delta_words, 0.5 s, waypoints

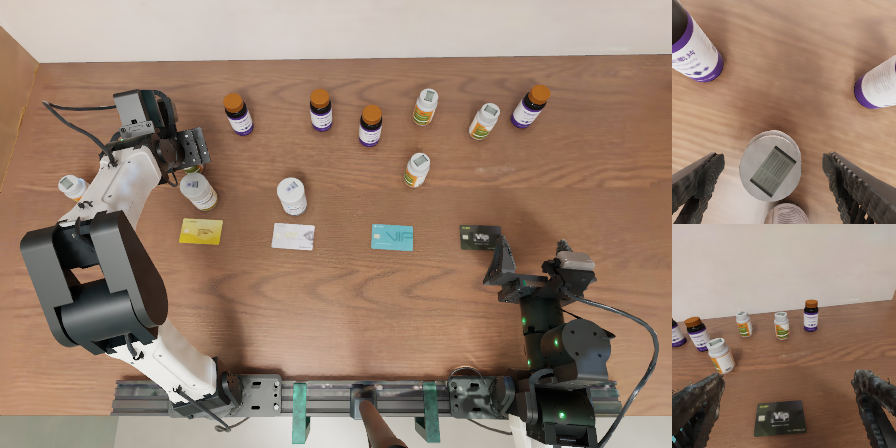R 307 616 173, 9 14 99, 99 8 -10, 94. L -331 708 406, -13 85 52, 97 0 25, 70. Camera 788, -2 94 33, 100 2 0

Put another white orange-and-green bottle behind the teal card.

L left 2 up 3 away 3 tipaway 1 close 1
